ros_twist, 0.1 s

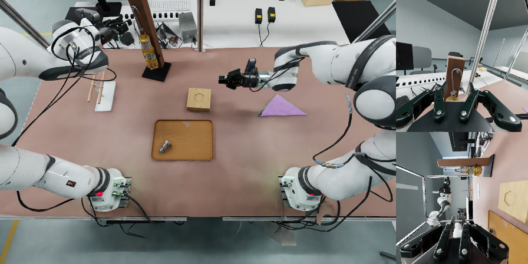R 473 -95 279, 2 100 -1, -1 -1 -100, 21. L 707 366 425, 80 -57 -17, -54 -82 20, 62. Camera -53 17 935, 35 1 -94, -1 -100 -1

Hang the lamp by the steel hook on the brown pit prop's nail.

finished: true
